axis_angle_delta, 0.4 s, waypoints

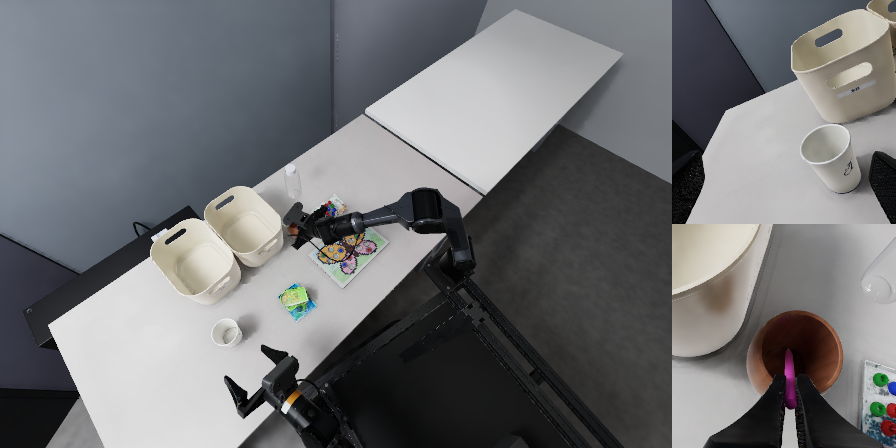R 428 -27 100, 66 -1 -75, 18 -97 18, 7. L 180 337 198, 97 18 -18, 8 -87 -48, 100. Camera -7 246 972, 36 -36 -86, -70 -72 1

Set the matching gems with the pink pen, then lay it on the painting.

right position: -1.1 -0.1 9.1; rotation: -0.03 1.00 -0.04 0.8; gripper: 0.0
left position: 0.0 0.0 0.0
